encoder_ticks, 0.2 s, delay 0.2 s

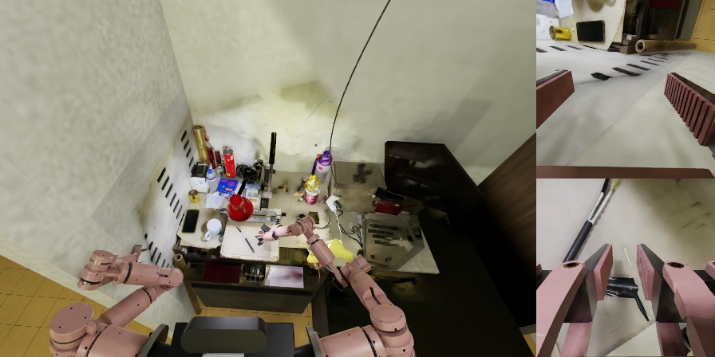R joints -48 84 69 -71 41 69 -21, 526 -48 41, 34 49 -80, 82 -57 0, 23. L joints 25 110 39 140 -127 133 158, 328 444 177, 55 1 -83, -83 -1 -55, 81. Camera -75 -69 1186, 66 -2 -75, 0 -100 2
1504,3000,2832,1243,2512,2837,1806,23,2331,3294,2496,3644,598,3561,3844,81

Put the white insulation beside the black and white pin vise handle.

1505,3000,2833,1259,2517,2826,1794,14,2331,3294,2496,3644,598,3561,3844,81
